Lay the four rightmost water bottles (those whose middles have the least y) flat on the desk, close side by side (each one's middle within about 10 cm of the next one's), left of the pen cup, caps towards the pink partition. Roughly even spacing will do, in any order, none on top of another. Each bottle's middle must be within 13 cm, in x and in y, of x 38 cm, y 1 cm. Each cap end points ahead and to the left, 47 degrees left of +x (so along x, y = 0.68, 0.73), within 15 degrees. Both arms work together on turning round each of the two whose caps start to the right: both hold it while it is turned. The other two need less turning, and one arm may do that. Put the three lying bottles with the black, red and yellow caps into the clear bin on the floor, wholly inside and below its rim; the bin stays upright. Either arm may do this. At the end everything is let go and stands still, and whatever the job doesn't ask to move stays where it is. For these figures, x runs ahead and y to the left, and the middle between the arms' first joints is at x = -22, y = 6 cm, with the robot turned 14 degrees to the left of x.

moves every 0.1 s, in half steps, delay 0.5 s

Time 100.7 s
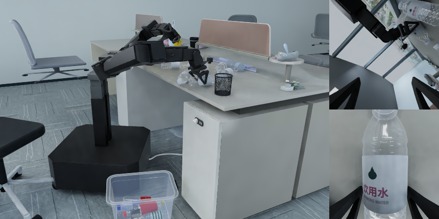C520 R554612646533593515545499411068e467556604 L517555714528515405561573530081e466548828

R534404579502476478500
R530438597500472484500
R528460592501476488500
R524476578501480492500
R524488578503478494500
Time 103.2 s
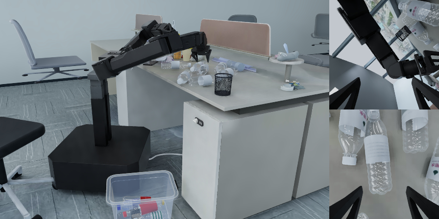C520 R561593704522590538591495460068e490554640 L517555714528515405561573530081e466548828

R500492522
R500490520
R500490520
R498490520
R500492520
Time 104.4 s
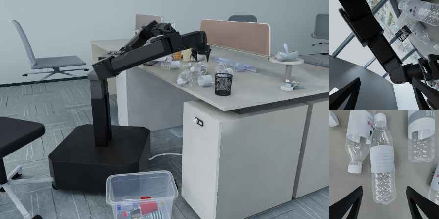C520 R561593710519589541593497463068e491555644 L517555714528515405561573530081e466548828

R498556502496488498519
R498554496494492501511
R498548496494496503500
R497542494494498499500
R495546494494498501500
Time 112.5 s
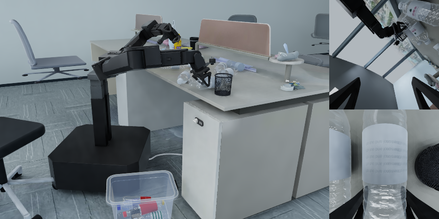C520 R557611625540590514545494411050e462562596 L517555714528515405561573530081e466548828

R500504500
hold
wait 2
R500500500500500500520
R500500500500500500520
R500500500500500500515
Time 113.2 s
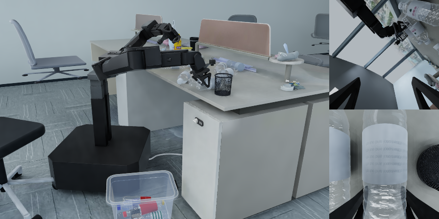C520 R557612625540591514545494411050e462563596 L517555714528515405561573530081e466548828

hold
R498470502502500498500 L502502498502508498500
R496440502504500496500 L504504496504518496500
R498422504503500492500 L516504496504518496500
R495404515505498487500 L526508499502510502500
R486406524505494489500 L519508494502508502500
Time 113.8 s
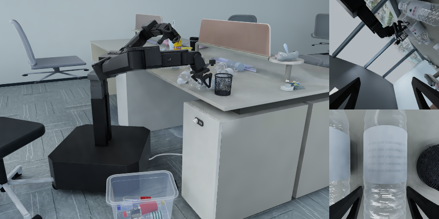C520 R557612625540591514545494411068e462562596 L517555714528515405561573530081e466548828

R483410528505492489500 L511508491502508498500
R476416537503488488500 L511510491504510498500
R470420543501486488500 L511510493504512500500
R468424545501484490500 L513506493502510498500
R466438558497474490500 L513510491504516498500
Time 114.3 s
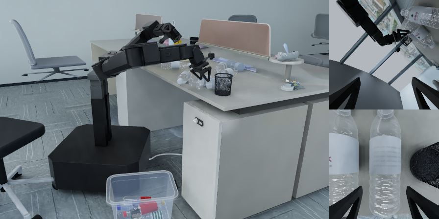C520 R555600626542590514546492411068e459559596 L516555715516517403567570523081e468549827

R461452566493468489500 L511512491506522497500
R471470547495478492500 L517508490502512498500
R470482543491476495500 L517506492502512498500
R466492546488470497500 L509508493506520495500
R457500553484466500500 L517512488506520497500
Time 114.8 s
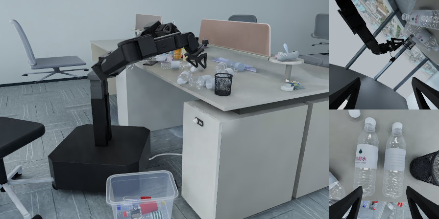C520 R549585634547587518556487418068e455554596 L516556714504520402572567517081e471550826

R455504553482466502500 L519512488504520498500
R455508547481468506500e498472520 L517510490504518498500
R456510543479470508500e500464524 L517510492504516498500
R471504533484482506500 L513508493502510498500
R473508533487484509500 L513508491502508500500
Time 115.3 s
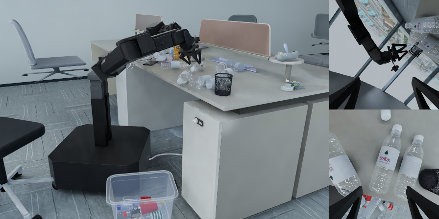C520 R541586645542588522574481435068e453552596 L516557713489524404576564507081e476551822

R468510525485484512500 L509508491502510498500
R471508529487484509500e503464530 L511508489502510500500
R479502526491486507500e499464528 L509510491502506502500
R484498518488490505500 L509508493500506500500
R484500518493492507500 L505506493500506500500
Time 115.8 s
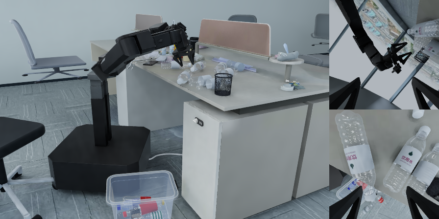C520 R532589650533593516586478453068e453549599 L517558713477528407579562499081e481552818

R482500518491492507500 L509506491500504502500
R482498518491490507500 L507508491500506502500
R482496520493490507500 L507508491500506500500
R484498518492490505500e500474524 L507508491500506502500
R488498517492492505500e498472524 L505508491
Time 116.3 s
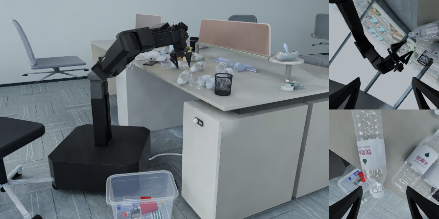C520 R527592653525596511591480463068e453545602 L518559713472530409580560495081e483552816

R491492515494496503500 L505506491
R495492515 L505506491
R497492510 L505504491
R497492510 L505504491
R497492510 L501504494
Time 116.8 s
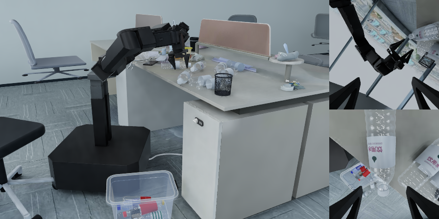C520 R524594654520598507594483469068e454543604 L518559713469531410580559493081e485552815

R499492508
R499496506
hold
hold
hold
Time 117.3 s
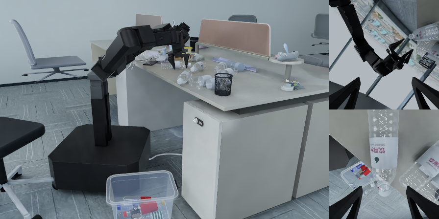C520 R524593655519598506594483470068e454542605 L519560712468531410580560492081e486553814

R506528499498500502511
R512554499496500504511
R510556497494500505507
R506560497497500506500
R508548495
R506548495496500504500
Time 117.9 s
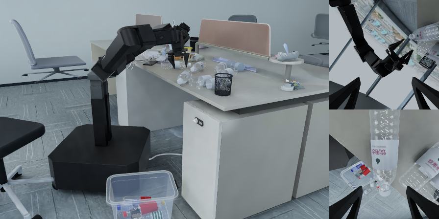C520 R524593656520598506594483470073e455542606 L519560712468531410579560492081e486553814

R503538494
R504530496e515524490
R504528498e513524489
R502530500
R504520498500500500500
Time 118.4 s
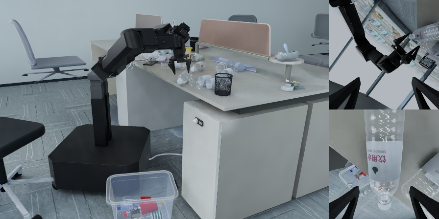C520 R526604655517598504594485470079e458544606 L519560712468531410579560492081e486553814

R504518496
R504522496
R504524496498500500500
R504518496
R502512496
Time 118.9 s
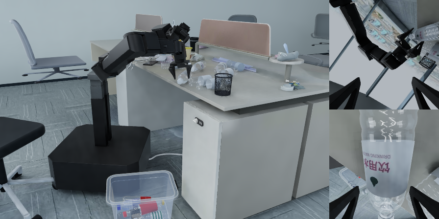C520 R526609655515599502595486471079e461547606 L519560711468531410579560492081e486553814

R502508496e503516490
R502508496
R502508498
R502504496
R502502498
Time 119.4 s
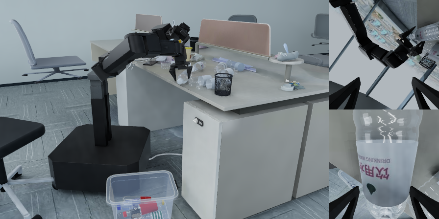C520 R527612655515599501594485470079e462548606 L519560711468531410579560492081e486553814

R502502496
R501502494
R502500496
hold
hold
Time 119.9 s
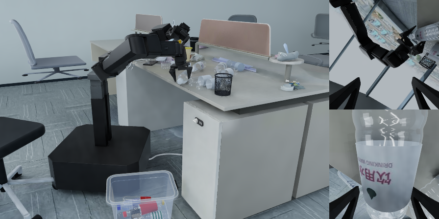C520 R527613655515599500595485471079e463549605 L519560711468531410579560492081e486553814

hold
R500500500500500500463
R500500500500500500463
R500500500500500500476
R500500500500500500490
R500500500500500500490
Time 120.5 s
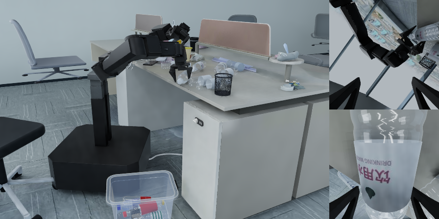C520 R527613655515599501595486471079e463550605 L519560711468531410579560492081e486553814

R500500500500500500490
hold
hold
hold
hold
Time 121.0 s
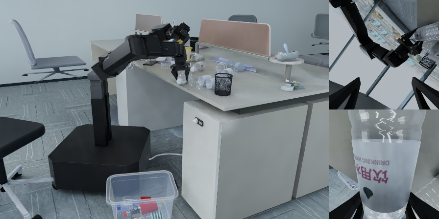C520 R527613655515599501595486471053e462549605 L519560711468531410579560492081e487553813

R498470500 L510506501505504491500
R494440501 L520514500509508485500
R496422504504500498490 L534514499508506483500
R496414517506500481490 L540520502510506481500
R485426528507500471490 L543524504512508477500
R465448536502494464490 L538530500510510481500
R454472539498492464490 L536538496511512485500
R448490544495492468490 L531556491509512489500
R450496545491492471490 L528564483505512493500
R461496536492494481490 L519552488504510498500
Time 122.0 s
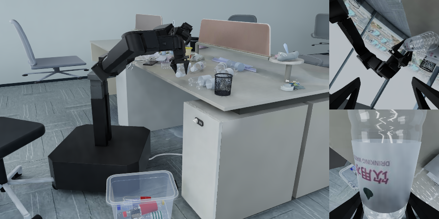C520 R525599657523597503593479469053e457546604 L523565712464544418587548487081e491554808

R476500537489496487490e496472524 L510550479504508500500
R490498539487498489490 L501548470504508498500e516500462
R489500547483496492490 L496554462504508500500e518498456
R491506531487496495490 L502546476508504501500
R493504513492498499490 L499534490
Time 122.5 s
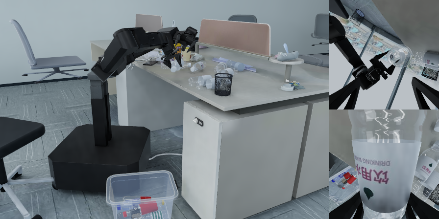C520 R517596665548588501584454472053e450542602 L527577708457551426588543478081e498557799

R496500502494502501490 L498534498504496498500
R496500502494502501490 L490538499506498499500
R496500504494500501490 L482536500506502499500
R496500504494500501490 L486532501506502499500
R496500504e496482517 L490528503e496490498
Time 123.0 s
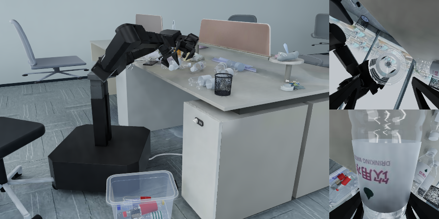C520 R516596672554584496581447474053e452538607 L525585701452551429587542473081e502559792

R498502502e497486514 L492526505e496488498
R498502500496500502490 L492524505508498499500
L488514501506500495500
L488512503506502495500
L492506505
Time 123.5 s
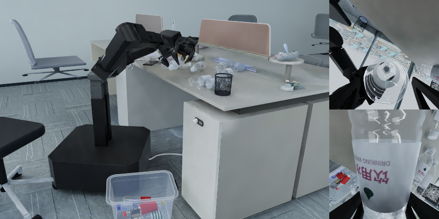C520 R517596672554584493580446475053e452537609 L523591699453552429587542473081e502560792

L497502506
L499502506
L499502506
L499502506
L499502506
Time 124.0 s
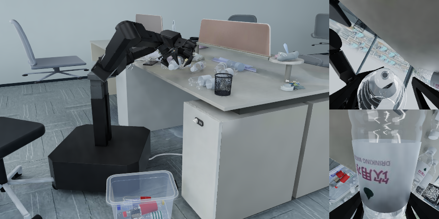C520 R516596672554584492581446476053e452535610 L521595699452553430586543474081e502560792

L498498504
L500496502
hold
hold
L500500502500500500465
L500500502500500500465
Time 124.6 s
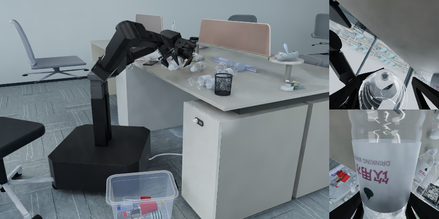C520 R516596672553584491581446476053e452535610 L521595699452554431586543474081e502560792

L500500500500500500478
L502500500498498500492
L502500500498498500492
L502500502500500500492
hold
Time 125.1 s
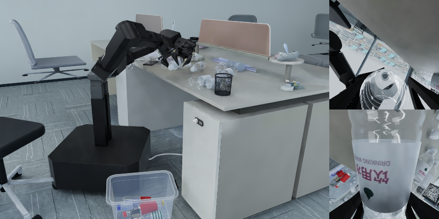C520 R516596672553584491581446476053e452535610 L521595699452555431587543474055e502559792

hold
hold
hold
R527496505499488494490 L513494507499486494490
R553494511499474488490 L526492515499472488490
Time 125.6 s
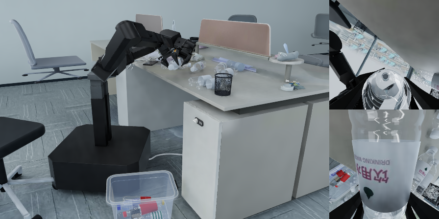C520 R516596672553584491581446476053e452536610 L521595699452554431587543474055e501558793

R566492517501466486490 L533488523500464484490
R566492515503468486490 L528492519499464486490
R562496516503468488490e535540486 L524494518501464488490
R560496516503468488490e537542484 L522496516501464488490
R558496516505466489490 L520498514501464488490
R552496515505466491490 L513498509501466490490
R548496515505466493490 L511498509501466492490
R544498518503464494490 L507502509501464492490
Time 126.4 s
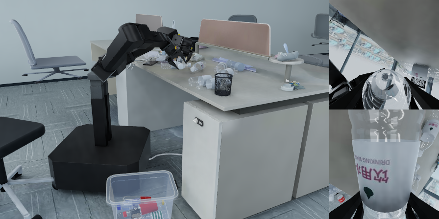C520 R530595674563577505578437499053e457539610 L527594702480558421595532499055e495554801

R540500520502464496490 L503504510499464494490
R537500524500464498490 L499504510500464498490
R529504525500464502490 L493506511500462500490
R525504526498464502490e537528512 L489506507500462502490
R519504524496466504490e536526514 L486506505500464502490
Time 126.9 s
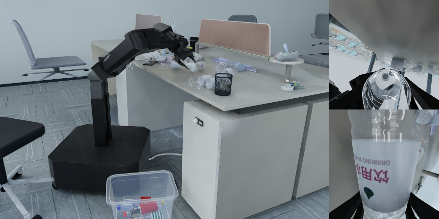C520 R543594678564572528568431522053e464546609 L532594703511559420592524531055e488548806

R517504524498468504490 L486504503498464502490
R511502527496466504490 L482502504496464502490
R507500527494466505490 L480498504496464502490
R503498530492468505490 L481496506494466503490
R501498530492468505490 L479498506494466503490
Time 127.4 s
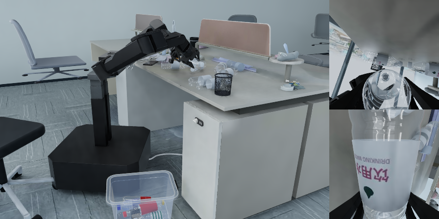C520 R550594684551573547557431546053e471550613 L530595704537558427577525559055e482542806

R497500532490468505490 L481496506492466503490
R495498533488468503490 L481494506492466503490
R494490535488468501490 L483488506490466501490
R492486535488468499490 L483484506490466499490
R490484537488468499490 L483484506492464497490
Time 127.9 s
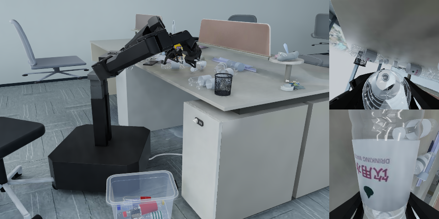C520 R550595693529577556541437566053e477550621 L525595706557556439552533579055e480536801

R490482537490468497490 L485482508492464497490
R488478537490468497490 L484480506494466497490
R486482536490468497490 L487482507494464497490
R486484538492466497490e508494537 L487484509496462496490
R484486536494468497490e507496533 L489486507498464496490
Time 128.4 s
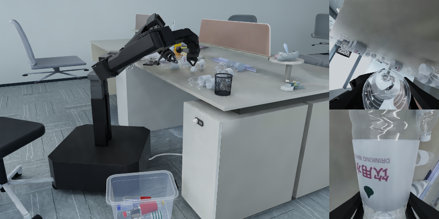C520 R546594704508583555519445581053e481545633 L519594708572554456523542588055e478531794

R496492521498482496490 L497490508502478496490
R497496514498484496490 L499492506502480496490
R494496519496480496490 L496494504500476498490e493488469
R492498521498482498490 L497492506502476498490e489488467
R501500508498490498490 L502496502502486498490
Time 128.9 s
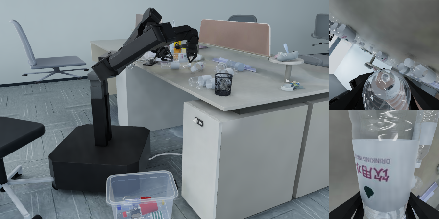C520 R540590715492587549491450586053e482542643 L513591710583551477495548588055e471523784

R499502506498490498490 L502498500500488500490
R499502508496490498490e498494520 L502498502500486500490
R497504510496490498490e498492522 L501498506502484500490
R499502506496490498490 L500498504502486500490
R498500504498490498490 L502496502502486498490
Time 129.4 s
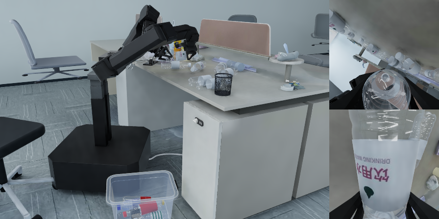C520 R537589720485587547477451584053e484541648 L511589711586550490481549585055e467519777

R499502506498492500490 L502498502502486498490e475484468
Re496492517 L502500502502490498490e475486472
R506502499e495492513 L504498502502494498490
R507502493 L504498500
R508500495 L504498502
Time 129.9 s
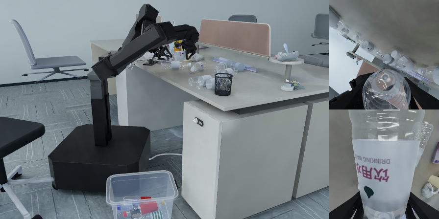C520 R535589723480587544468452581053e484541652 L510589712586551499472549583055e465517773

R508500495 L504498502
R506500495 L504498502
R506500495 L504498502
R504500496
R504502498
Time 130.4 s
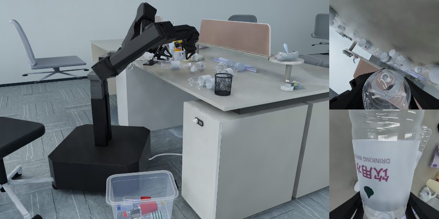C520 R535589724479588543466452581053e483540654 L510589711587550502470549582055e462515770

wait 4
L500500500500500500531
R500500498 L500500500500500500531
L498500496500502500523
R496496502 L495500494498504500505
R496498500 L476476500497506506500
R498500500e493490507 L459454508495508511500
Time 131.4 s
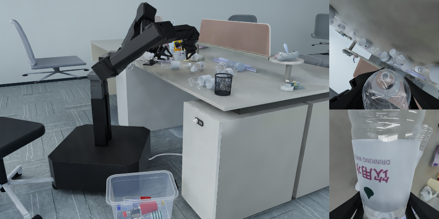C520 R535589724480588543467452582053e483540654 L511589712587550504469549581062e462515770

R498502498e493490507 L455426511489508509500
R500504498 L475448507488506503500
R516510478497498492490 L474456503482508498500
R534516456494498483490 L458460506478514500500
R535516450494502483490 L457456510478512496500
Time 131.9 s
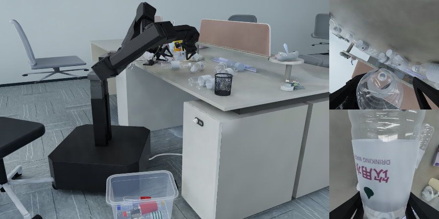C520 R535589724480588543466452581053e483540654 L507587714584554503468545583084e460515773

R530510437492502485490 L476474502479512494500
R529508427484500482490 L493492487479514494500
R522504437486500485490 L497496488481512494500
R518502436483498488490 L509504489481512496500
R518506426474498487490 L518506478481516494500
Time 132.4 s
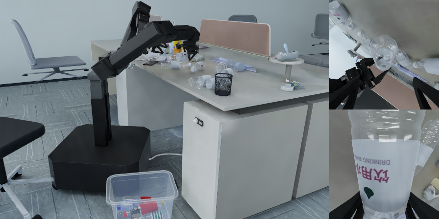C520 R540591719488591540461459582053e482538653 L500574716583554490472558577084e452514786

R514506436479502492490 L514512484486512499500
R514506436479502494490e498504476 L517508486488512497500e532518517
R519512428473500495490e504510476 L522500480485516493500
R512514444486500497490 L519508490488512499500
R516522444482502498490 L523510492490512501500
